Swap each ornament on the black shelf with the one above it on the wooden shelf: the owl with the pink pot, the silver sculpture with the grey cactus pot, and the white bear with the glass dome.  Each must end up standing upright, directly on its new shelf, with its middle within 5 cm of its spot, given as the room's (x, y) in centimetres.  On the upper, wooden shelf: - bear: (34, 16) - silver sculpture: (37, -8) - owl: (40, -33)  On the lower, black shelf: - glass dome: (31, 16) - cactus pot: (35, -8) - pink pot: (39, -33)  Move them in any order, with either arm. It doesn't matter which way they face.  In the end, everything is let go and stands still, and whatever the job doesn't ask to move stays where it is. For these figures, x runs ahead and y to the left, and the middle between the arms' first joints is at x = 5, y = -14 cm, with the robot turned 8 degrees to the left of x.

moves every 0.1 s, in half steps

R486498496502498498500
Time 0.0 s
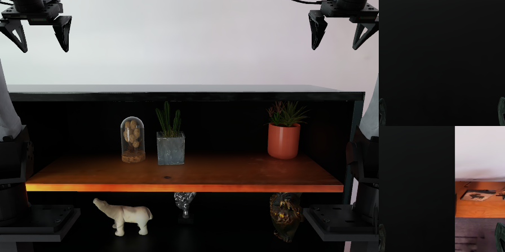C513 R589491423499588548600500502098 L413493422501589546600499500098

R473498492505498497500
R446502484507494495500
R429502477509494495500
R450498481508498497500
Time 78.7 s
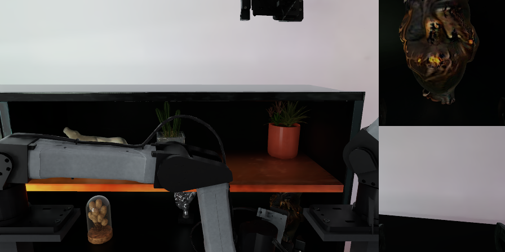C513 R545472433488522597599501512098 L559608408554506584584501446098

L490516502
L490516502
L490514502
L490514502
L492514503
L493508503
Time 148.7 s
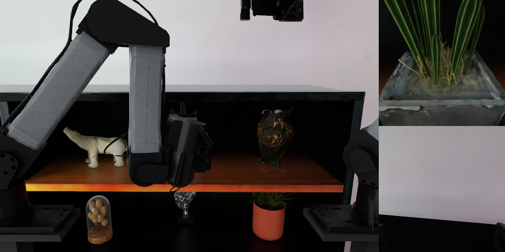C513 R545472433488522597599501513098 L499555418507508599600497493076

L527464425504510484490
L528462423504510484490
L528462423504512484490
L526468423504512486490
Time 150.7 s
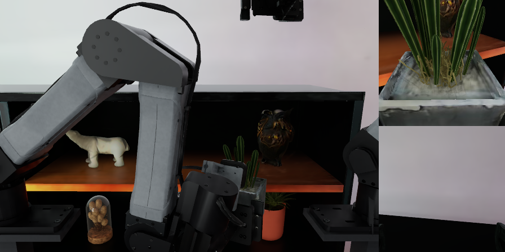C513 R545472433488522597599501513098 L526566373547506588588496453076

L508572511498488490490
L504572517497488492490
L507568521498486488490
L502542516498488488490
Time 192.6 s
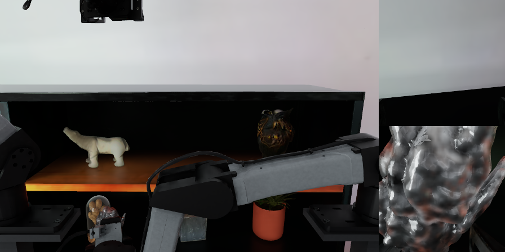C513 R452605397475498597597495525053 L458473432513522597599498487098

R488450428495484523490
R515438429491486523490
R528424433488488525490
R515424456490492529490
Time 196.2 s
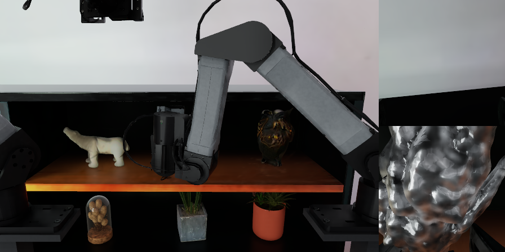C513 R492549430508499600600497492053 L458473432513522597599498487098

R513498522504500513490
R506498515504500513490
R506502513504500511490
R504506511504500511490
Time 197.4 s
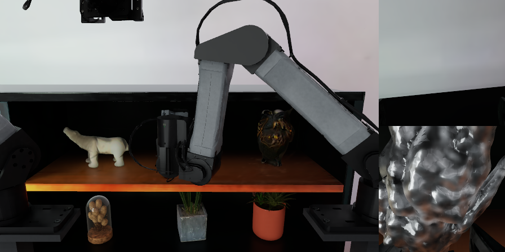C513 R496553433511500599599494489053 L458473432513522597599498487098

R497504504503500508490
R497502504503500508490
R495498503505500509490
R495498503505500509490
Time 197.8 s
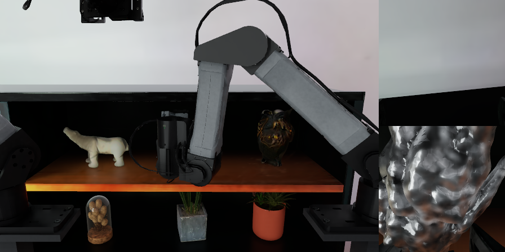C513 R496553433511500599599493489053 L458473432513522597599498487098

R495498503504500511490
R495498503503500508490
R495498503503498508490
R495498503503498508490
R495498503503498508490
R497498504503500508490
R497498504503500508490
R497498504503500508490
R497498504503500508490
R495498503503500508490
R497498504503500508490
R497498504503500508490
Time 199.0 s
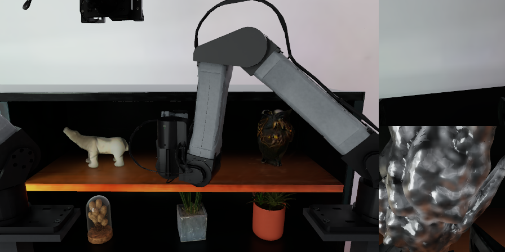C513 R496553433512500599599494488053 L458473432513522597599498487098

R497498504503500508490
R498498502503500507490
R498498502503500507490
R498498502503500507490
R498498502503500507490
R496498501503500507490
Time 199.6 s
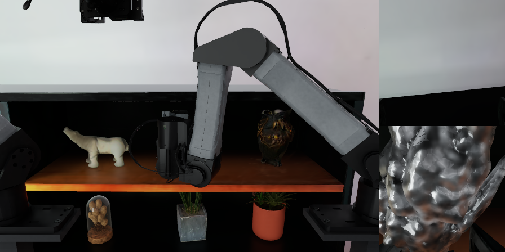C513 R496553433512500599599495488053 L458473432513522597599498487098

R498498500502500502490
R500496498500500500490
R500496498500500500540
R500496500500500500540
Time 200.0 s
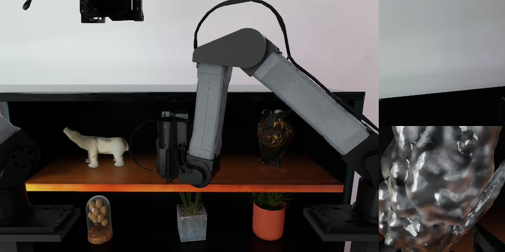C513 R496553433512500599599495488058 L458473432513522597599498487098

R500496500500500500539
R500496500500500500509
hold
hold
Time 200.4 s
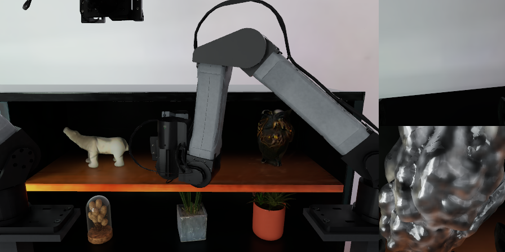C513 R496553433512500599599495488097 L458473432513522597599498487098

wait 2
R494486483502494502500
R489476468501490506500
R491476448499488506500
R490474432499484510500
R496482419497480510500
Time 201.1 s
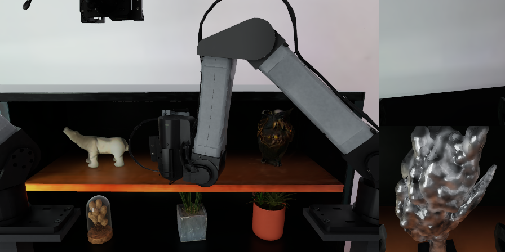C513 R495551426505501600600495495097 L458473432513522597599498487098

R503492411495478509500
R505496438497484508500
R508492445497488510500
R512492449497490510500
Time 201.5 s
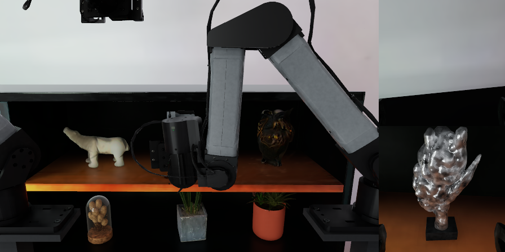C513 R495551416495503600600496505097 L458473432513522597599498487098

R513490451499492508500
R509488455499492508500
R510492463499496508500
R515490468499498508500
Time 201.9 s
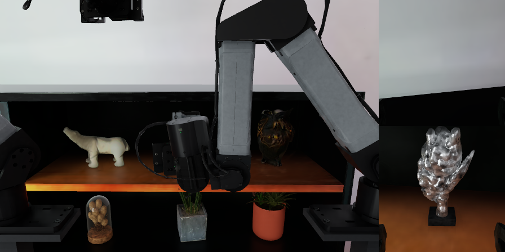C513 R497551408489505599599498511097 L458473432513522597599498487098

R511488477501500508500
R511490479
R511492481
R511490483
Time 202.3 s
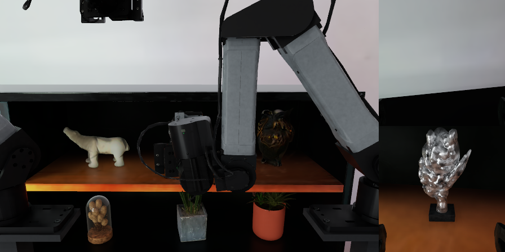C513 R497551405487505599599498513097 L458473432513522597599498487098

R509494491501504504500
R508500499500504502500
R510506503500506500500
R509506505
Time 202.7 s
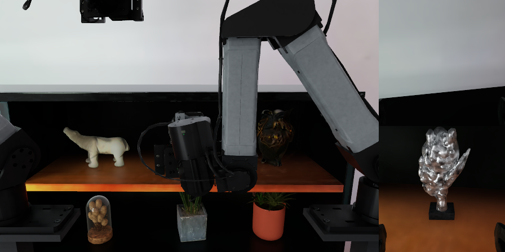C513 R498551405488505599599498512097 L458473432513522597599498487098

R508504503
R506504501
R506504501
R506504501
R504504501
R504504501
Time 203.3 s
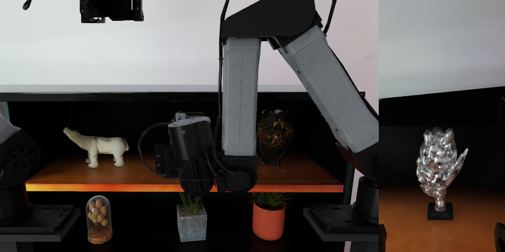C513 R498551405489505599599499511097 L458473432513522597599498487098

R502504500
hold
R500504500
R500504500
R500504500
R500504500
R500504500
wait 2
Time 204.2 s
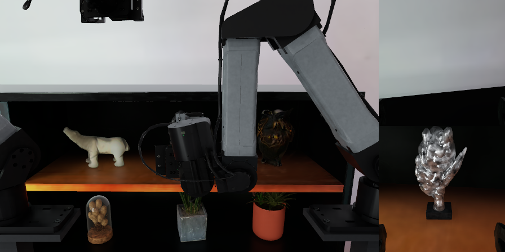C513 R498551405489505599599498511097 L458473432513522597599498487098

hold
hold
hold
hold
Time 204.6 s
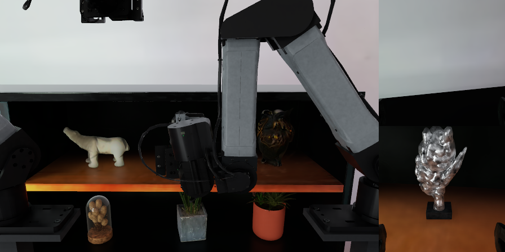C513 R498551405489505599599498511097 L458473432513522597599498487098

hold
hold
hold
hold
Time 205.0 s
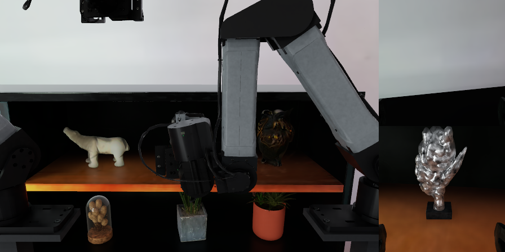C513 R498551405489505599599498511097 L458473432513522597599498487098

hold
hold
hold
hold
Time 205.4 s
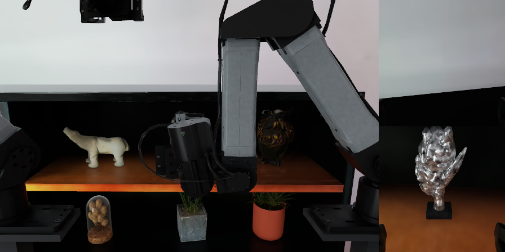C513 R498551405489505599599498511097 L458473432513522597599498487098

done
